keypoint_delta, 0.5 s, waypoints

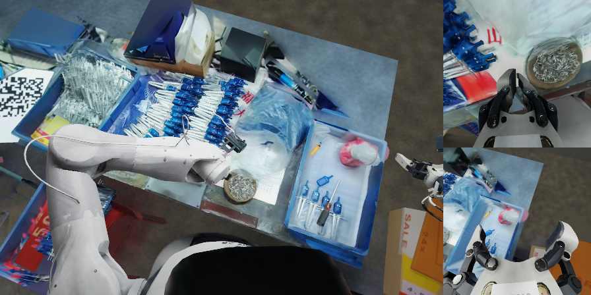R 537 734 246, 1 58 82, 100 0 -2, 126. L 4 964 265, 17 97 19, 74 0 -67, 2. Camera 1001, 0 94 34, 100 0 0

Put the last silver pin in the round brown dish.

R500500500 L539504473499499503505499498
